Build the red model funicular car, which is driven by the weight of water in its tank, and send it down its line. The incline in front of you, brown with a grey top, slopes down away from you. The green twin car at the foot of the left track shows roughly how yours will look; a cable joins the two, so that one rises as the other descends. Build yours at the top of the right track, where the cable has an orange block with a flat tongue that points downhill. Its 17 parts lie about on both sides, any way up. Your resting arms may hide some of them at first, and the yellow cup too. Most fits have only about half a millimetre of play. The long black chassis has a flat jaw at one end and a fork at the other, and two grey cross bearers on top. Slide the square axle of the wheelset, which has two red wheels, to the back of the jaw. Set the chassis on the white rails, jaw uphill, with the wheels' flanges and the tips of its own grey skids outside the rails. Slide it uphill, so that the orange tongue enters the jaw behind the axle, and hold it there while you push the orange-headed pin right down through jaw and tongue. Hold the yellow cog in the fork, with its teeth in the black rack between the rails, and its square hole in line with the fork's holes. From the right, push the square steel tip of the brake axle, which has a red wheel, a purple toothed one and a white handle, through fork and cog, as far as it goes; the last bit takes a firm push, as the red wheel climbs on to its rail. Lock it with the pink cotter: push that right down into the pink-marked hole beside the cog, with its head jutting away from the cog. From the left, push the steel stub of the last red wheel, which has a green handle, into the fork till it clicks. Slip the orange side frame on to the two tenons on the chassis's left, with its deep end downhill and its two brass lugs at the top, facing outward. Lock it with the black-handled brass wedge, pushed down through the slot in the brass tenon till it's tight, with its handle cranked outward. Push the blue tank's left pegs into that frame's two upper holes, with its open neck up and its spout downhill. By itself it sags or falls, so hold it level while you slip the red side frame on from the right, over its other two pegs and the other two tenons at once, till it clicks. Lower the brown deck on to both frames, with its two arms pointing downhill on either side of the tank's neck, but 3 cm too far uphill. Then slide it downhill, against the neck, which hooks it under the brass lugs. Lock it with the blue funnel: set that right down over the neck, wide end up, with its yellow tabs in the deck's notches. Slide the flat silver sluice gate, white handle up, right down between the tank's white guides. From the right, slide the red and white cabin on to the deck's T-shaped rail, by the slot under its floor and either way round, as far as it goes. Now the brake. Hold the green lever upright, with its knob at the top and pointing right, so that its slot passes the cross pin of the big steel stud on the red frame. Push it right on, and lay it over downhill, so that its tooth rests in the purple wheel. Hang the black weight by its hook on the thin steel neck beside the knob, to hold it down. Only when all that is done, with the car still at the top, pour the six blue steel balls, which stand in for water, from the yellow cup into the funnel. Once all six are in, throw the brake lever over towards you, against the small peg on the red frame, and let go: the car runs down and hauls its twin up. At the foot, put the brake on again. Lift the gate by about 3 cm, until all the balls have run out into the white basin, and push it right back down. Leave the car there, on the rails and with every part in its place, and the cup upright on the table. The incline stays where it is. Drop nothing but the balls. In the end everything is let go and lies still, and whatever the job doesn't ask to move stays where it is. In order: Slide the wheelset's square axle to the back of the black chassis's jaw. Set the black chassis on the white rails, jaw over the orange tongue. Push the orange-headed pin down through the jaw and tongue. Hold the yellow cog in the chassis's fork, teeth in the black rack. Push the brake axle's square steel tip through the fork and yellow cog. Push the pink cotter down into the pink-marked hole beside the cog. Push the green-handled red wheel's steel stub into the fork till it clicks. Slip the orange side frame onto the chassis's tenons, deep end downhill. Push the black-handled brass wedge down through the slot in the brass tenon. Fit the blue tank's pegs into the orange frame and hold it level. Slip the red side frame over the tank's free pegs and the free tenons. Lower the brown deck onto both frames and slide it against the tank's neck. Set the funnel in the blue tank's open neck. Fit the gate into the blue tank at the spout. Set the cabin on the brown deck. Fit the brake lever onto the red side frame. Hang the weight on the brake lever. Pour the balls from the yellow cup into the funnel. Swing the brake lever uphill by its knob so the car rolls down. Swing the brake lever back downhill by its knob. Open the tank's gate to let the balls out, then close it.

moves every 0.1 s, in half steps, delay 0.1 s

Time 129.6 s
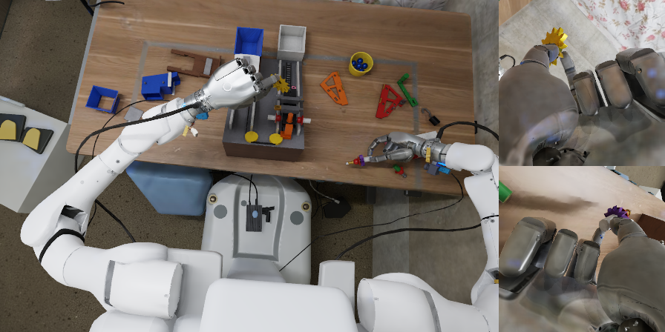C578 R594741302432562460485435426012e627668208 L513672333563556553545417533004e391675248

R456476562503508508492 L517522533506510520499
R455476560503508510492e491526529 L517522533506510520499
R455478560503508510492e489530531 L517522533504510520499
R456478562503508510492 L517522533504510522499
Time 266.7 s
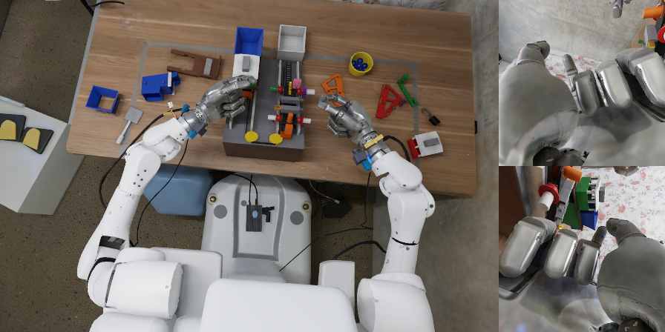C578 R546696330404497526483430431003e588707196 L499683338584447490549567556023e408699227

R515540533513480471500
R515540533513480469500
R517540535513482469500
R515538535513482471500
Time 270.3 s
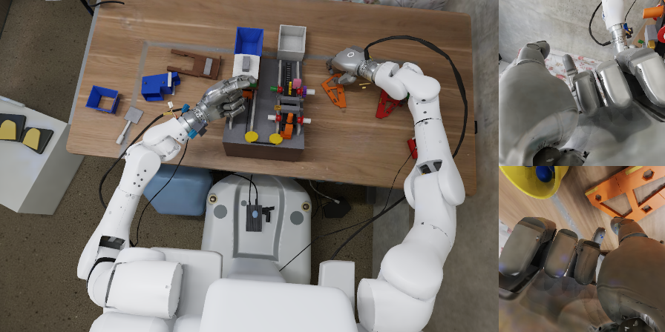C578 R573752378501599511531510406013e602676267 L499683338584447490549567556023e408699227

R500510504503496492500
R496506502
R496502500
R498504498
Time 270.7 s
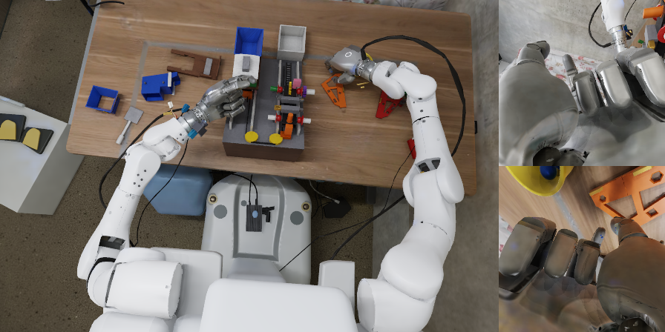C578 R573753379505599513533511406013e602675268 L499683338584447490549567556023e408699227

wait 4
R498514500
R500524502
R502524500
R502518500500502502500
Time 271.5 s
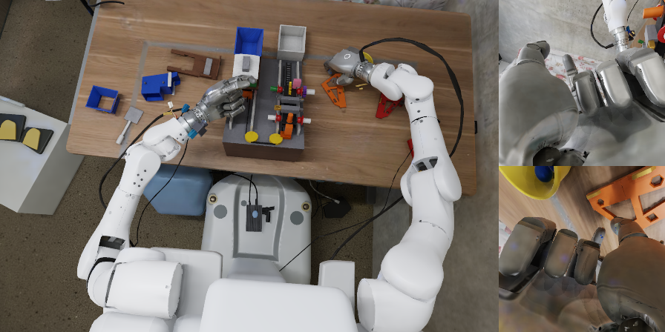C578 R573757379505599513534511406013e600676268 L499683338584447490549567556023e408699227

R500516502
R500518500
R502518500
R500510502
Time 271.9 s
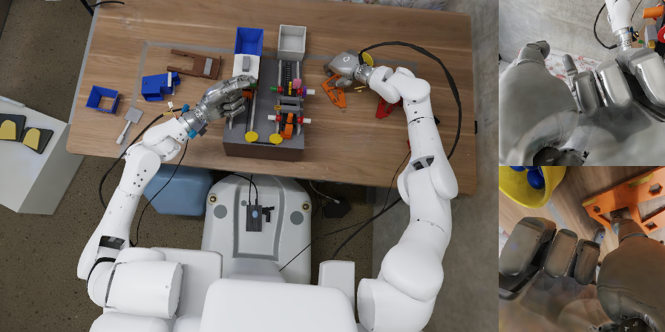C578 R573760379505599514533511406013e599676269 L499683338584447490549567556023e408699227

R500506500
R500508500
R500510498
R500510498
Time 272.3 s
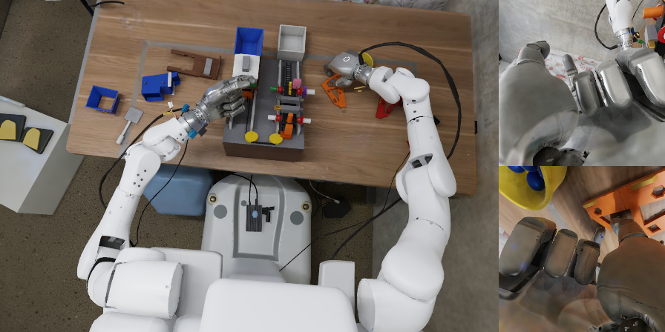C578 R573760380504599514533512406013e598676270 L499683338584447490549567556023e408699227

R500508496
R500508496
R499510494
R499510494
R499508494
R499508494
R499510494
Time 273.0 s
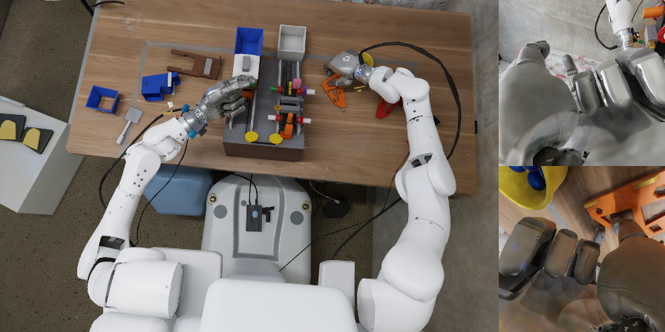C578 R573760380504599514533512406013e598675271 L499683338584447490549567556023e408699227

R499510494
R499508494
R499508494
R499510494
R499510494
R500510496492500497500
R500510496487500495500
R500510498485500493500
